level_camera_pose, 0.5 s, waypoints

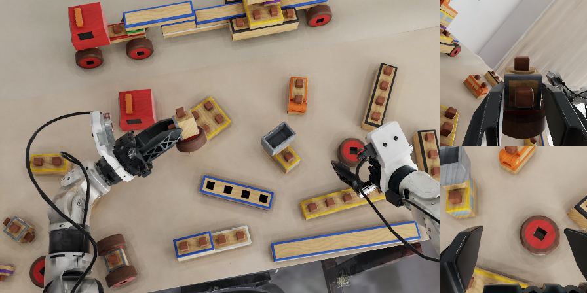R 228 854 270, -41 69 60, 85 6 52, 75. L -73 789 293, 83 -24 50, 24 -65 -72, 31. Camera 929, 0 95 32, 100 0 0
R557714318459569560585506552075 L482697323583476550524435428031

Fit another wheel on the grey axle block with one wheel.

R563724319464572559586501551075 L482697323583476550524435428000
